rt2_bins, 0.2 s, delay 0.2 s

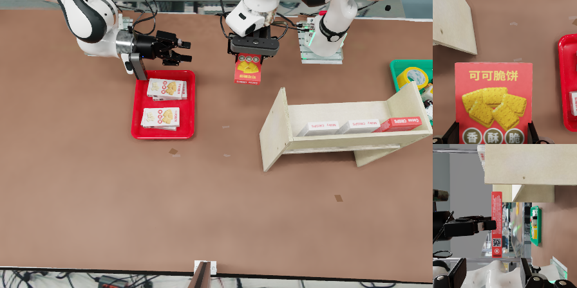R 310 -74 336, 10 99 -3, 0 -3 -100, 64. L 346 119 342, 8 -1 -100, -8 -100 1, 75. Camera 866 21 1045, -32 0 -95, -2 100 1

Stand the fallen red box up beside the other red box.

0 130 143 128 128 128 128 71 131 117 128 128 128 128 40
